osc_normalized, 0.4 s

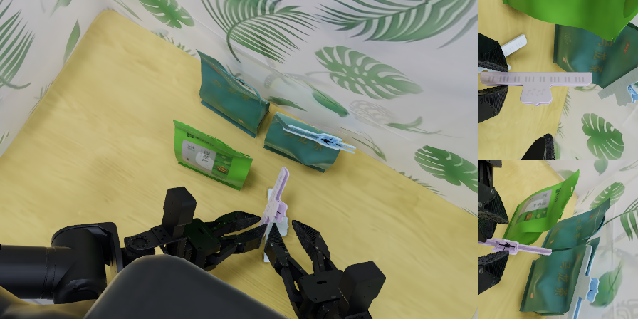R 222 -25 190, 47 68 -57, 60 -71 -36, 36. L 207 12 103, 65 -54 -53, -23 -81 54, 19. Camera 163 31 987, 15 9 -98, 52 -85 0

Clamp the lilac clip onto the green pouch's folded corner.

[-0.016, -0.053, -0.055, 0.070, 0.018, -0.131, 0.24, 0.000, 0.000, 0.000, 0.000, 0.000, 0.000, 1.00]
